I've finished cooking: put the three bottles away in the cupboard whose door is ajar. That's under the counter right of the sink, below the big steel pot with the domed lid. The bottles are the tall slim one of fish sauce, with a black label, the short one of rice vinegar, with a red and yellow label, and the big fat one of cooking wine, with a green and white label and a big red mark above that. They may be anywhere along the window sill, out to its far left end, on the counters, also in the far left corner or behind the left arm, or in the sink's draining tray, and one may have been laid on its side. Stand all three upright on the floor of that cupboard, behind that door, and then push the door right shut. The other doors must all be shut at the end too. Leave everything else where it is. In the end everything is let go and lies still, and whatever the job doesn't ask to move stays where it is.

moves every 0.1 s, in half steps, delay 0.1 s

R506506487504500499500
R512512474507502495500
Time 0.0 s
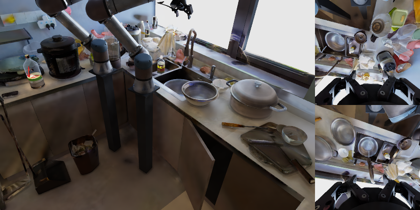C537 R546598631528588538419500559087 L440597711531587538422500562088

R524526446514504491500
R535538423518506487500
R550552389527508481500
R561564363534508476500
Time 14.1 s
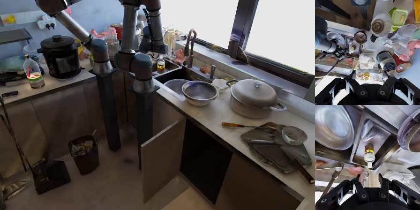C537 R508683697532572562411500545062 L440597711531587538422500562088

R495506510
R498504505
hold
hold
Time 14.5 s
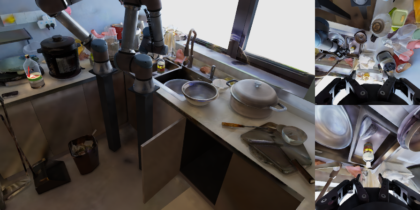C537 R507683698531571563411500545062 L440597711531587538422500562088

hold
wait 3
R503510501
R506522504
R511544511
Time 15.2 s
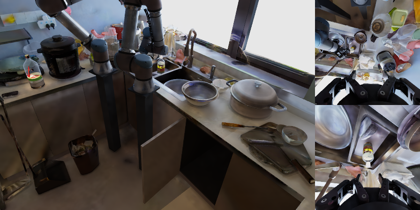C537 R507684698531571563411500545062 L440597711531587538422500562088

R515564518
R521578526
R523586532
R522580536
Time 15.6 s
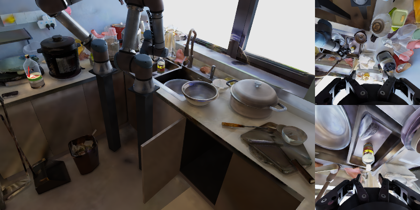C537 R509692700531571563411500545062 L440597711531587538422500562088

R523572538
R520558535
R518546531
R513532523499502498460
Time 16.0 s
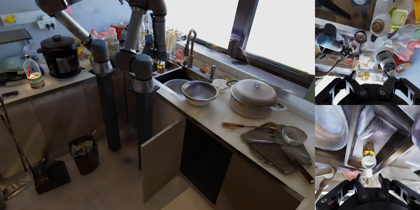C537 R511700705531571563411500545062 L440597711531587538422500562088

R510520515499502498460
R505510509499500498460
R503504503
R501502502500500500466
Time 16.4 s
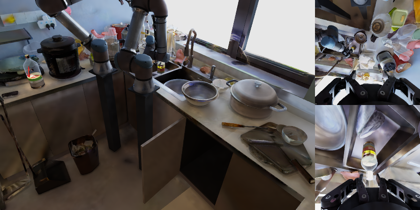C537 R513702707532571563411500545031 L440597711531587538422500562088

R500502500500500500482
R500502500500500500488
R500500500500500500488
R500500500500500500489
R499500498
R499500498
R499500498
R499500498
R499500498
R500500500
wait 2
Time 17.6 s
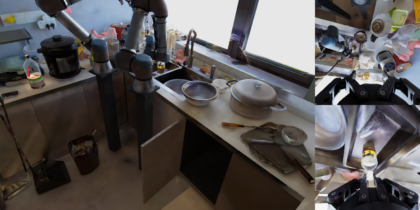C537 R513702707532571563411500545024 L440597711531587538422500562088

R500486500
R500472500
R500440500
R501408502
R501376502
R501354502
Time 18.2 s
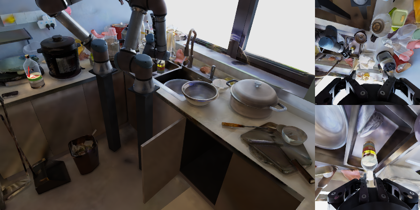C537 R512695707532571563411500545024 L440597711531587538422500562088

R501350502
R501354502
R501378502
R501400504
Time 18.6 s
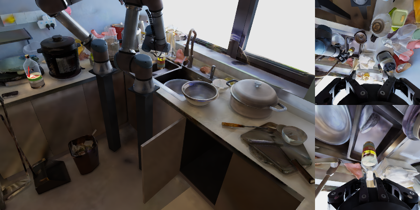C537 R512679706532571563411500545024 L440597711531587538422500562088

R501430502
R501454504
R501472504
R503482503
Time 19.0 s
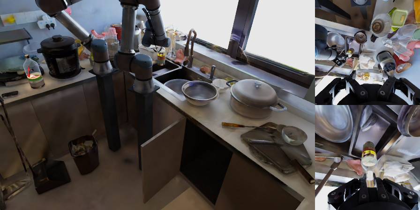C537 R512671706532571563411500545024 L440597711531587538422500562088

R503488503
R501490504
R501492504
R501496504
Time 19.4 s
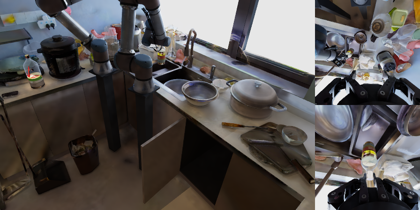C537 R513670706532571563411500545024 L440597711531587538422500562088

hold
hold
hold
hold
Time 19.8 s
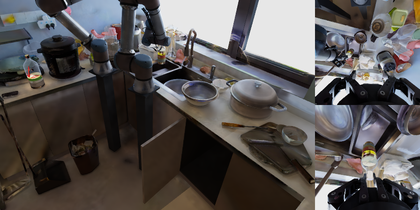C537 R513670707532570563411500545024 L440597711531587538422500562088

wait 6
R506492487
R512482474
R523464448
R534448427
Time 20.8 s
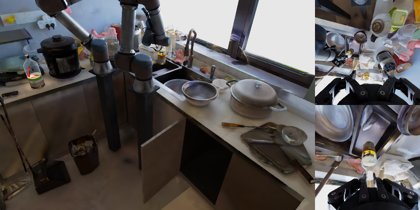C537 R513669705532571563411500545024 L440597711531587538422500562088

R548426396500502500490
R560410372
R571394349500504500490
R577386336
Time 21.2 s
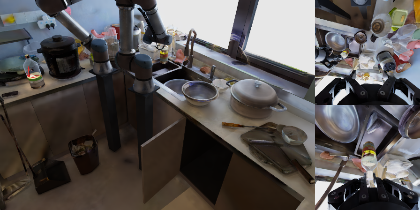C537 R520660693532571563411500546024 L440597711531587538422500562088

R579380326
R580378322500504500490
R579378320
R578378318
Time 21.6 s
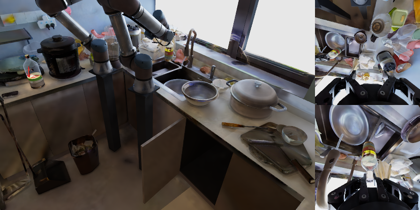C537 R530645672533571562412500547024 L440597711531587538422500562088

R577382314502504499490
R577382314
R575388309
R571396304504504499490
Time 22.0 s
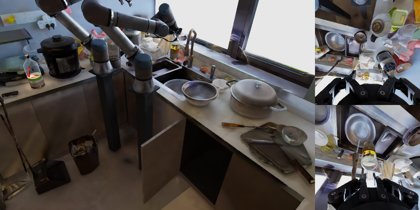C537 R540632649533572561412500548024 L440597711531587538422500562088

R566410297
R561420290503506497490
R557436279503506497490
R555448269503506497490
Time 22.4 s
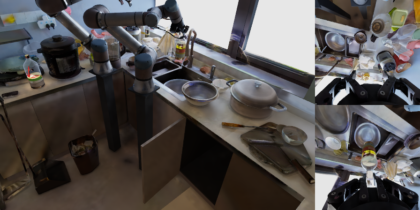C537 R549622623534572561413500549023 L440597711531587538422500562088

R548466261503504497490
R541482255505504496490
R532506252505504496490
R522526256
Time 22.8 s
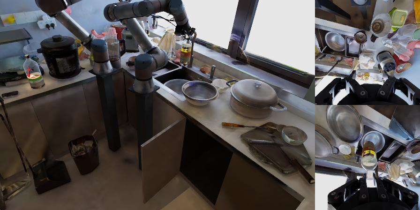C537 R555620599535572560414500551023 L440597711531587538422500562088

R511550267
R504570274
R498588282
R493602286
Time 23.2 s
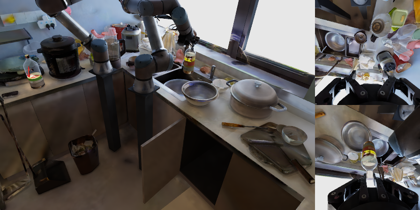C537 R557628567537570561414501551023 L440597711531587538422500562088

R490616294
R489622299
R489630303
R490634307
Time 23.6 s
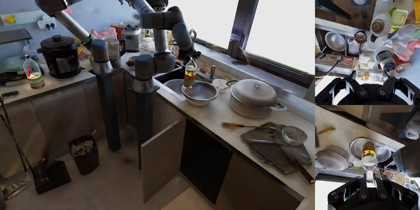C537 R556640545537570561414501551023 L440597711531587538422500562088

R492640310
R493644314
R497652319
R501658322
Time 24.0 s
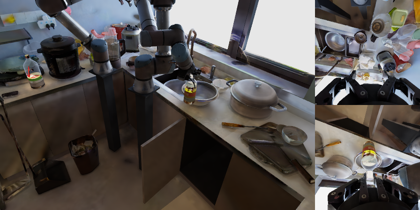C537 R555659520537570561414500551023 L440597711531587538422500562088

R505668333
R508676343
R513688360500498500490
R515700377500496500490
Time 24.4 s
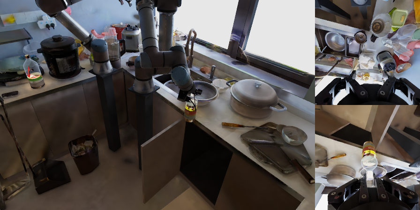C537 R556679501537570561414501551023 L440597711531587538422500562088

R519710399500494500490
R519718416500494500490
R520726435500492500490
R521730447500492500490
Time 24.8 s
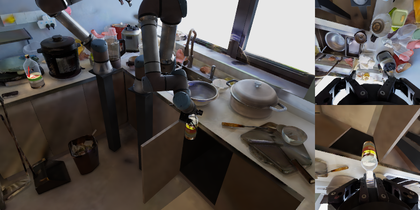C537 R558701490536570562413501549023 L440597711531587538422500562088

R521732460500492500490
R520734469500492500490
R520736480501492502490
R520736486501492502490
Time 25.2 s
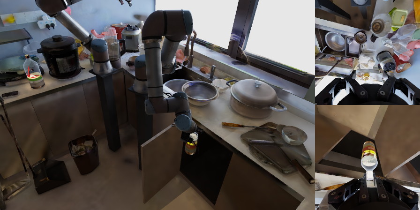C537 R561733485533570563411500546023 L440597711531587538422500562088

R519738493500492500490
R520738497500494500490
R519738499500494500490
R519738504500492500490
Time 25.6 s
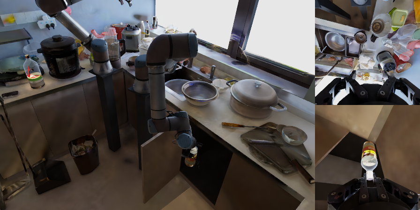C537 R563757484532570564410500544023 L440597711531587538422500562088

R519738506500492500490
R518738508500492500490
R519738512500492500490
R522736513500492500490
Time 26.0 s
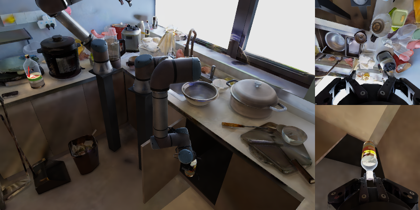C537 R566786484530570565409500541023 L440597711531587538422500562088

R532730533500492500490
R540724549500492500490
R557702581
R571684608
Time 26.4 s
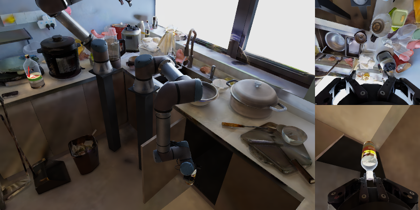C537 R570813488527570566408500538023 L440597711531587538422500562088

R584652637
R595626659
R601602674
R604584683
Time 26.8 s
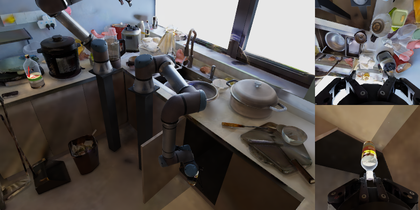C537 R582832506527571566407500537023 L440597711531587538422500562088

R604570683
R601562680
R588556659
R576552638
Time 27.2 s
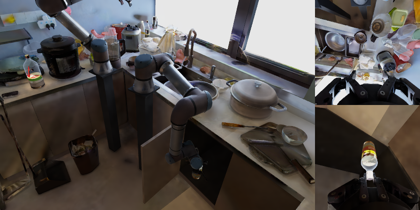C537 R593840525527571566407500537023 L440597711531587538422500562088

R553550600
R536550566
R519544540
R510538520
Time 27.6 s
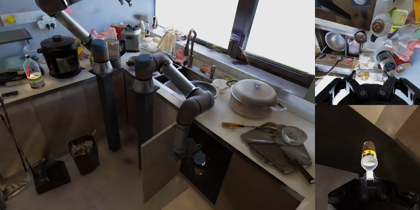C537 R599846536527570566407500537023 L440597711531587538422500562088

R504526511
R502518506
R501510504
R501504502
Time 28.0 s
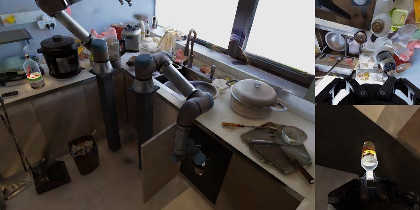C537 R599849537527570566407501537023 L440597711531587538422500562088

hold
hold
hold
R501500502500500500539
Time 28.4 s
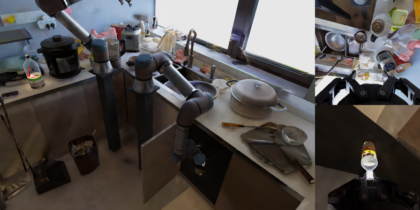C537 R599849537527570566407500537023 L440597711531587538422500562088

R501500502500500500539
R500500500500500500539
R500500500500500500539
R499500498500498500526
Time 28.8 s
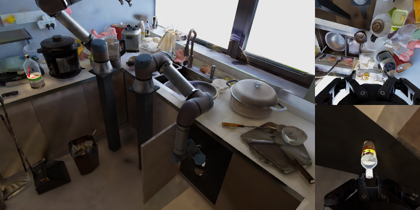C537 R600849538527570566407500537052 L440597711531587538422500562088

R499500498500498500510
R499500498
R499500498
R500500500
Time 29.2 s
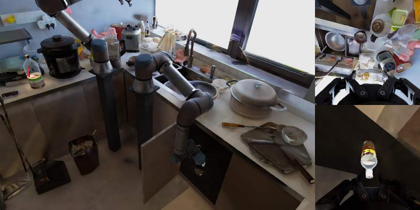C537 R599849538526570566407500537062 L440597711531587538422500562088

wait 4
R498490490 L485502501500496500500
R493480481 L469502503502494499500
R483460461 L436504507503486501500
R474442444 L407508510504480500500
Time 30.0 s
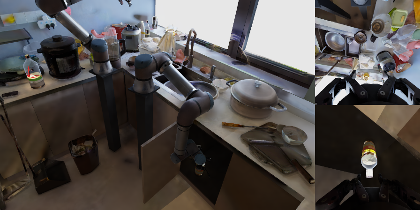C537 R599847536526570566407501536062 L437597711530587540420500560088

R458426418 L368510514506472500500
R445414395 L337514517507464502500
R427410371 L312516506509460501495
R413410356 L294518493509456501495
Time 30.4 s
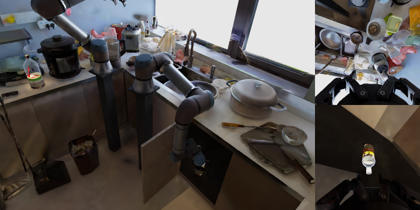C537 R594839526526570566407501536062 L422598713525586545414499551088

R402410345 L289520469509454501493
R396412340 L288522448509452501490
R397416342 L292524425509452501500
R398418346 L294526409509452501500
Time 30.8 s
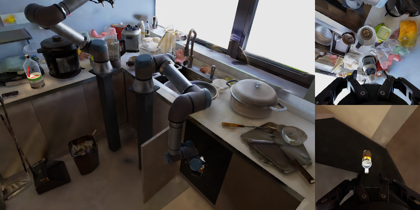C537 R582827505526570566407501536062 L394601708514584553405497531080

R409428363 L302526396509454501500
R418436381 L306526386509456501500
R436450407 L314526376509456501500
R451462429 L318526370509458501500
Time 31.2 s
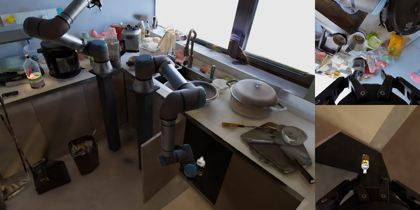C537 R572819490526570566407500536062 L370604696504582557401496513078

R467474453 L322524365509458501500
R480484471 L323524362509458501500
R490492485 L326524359509458501495
R495496491 L325524357511458502495
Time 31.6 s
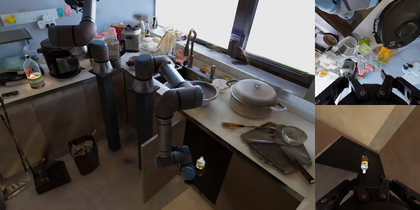C537 R569817486526570566407500536062 L351607682495580559400495497078

R497498497 L324524353511458502494
L323526349511458502490
L324526347511458502500
L326528346509458501500
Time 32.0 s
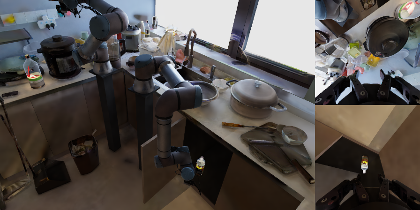C537 R569816485526570566407500537062 L330610665484578561402496480072

L328530345509458501500
L330534347509460501500
L334542345509460501500
L338548346509460501500
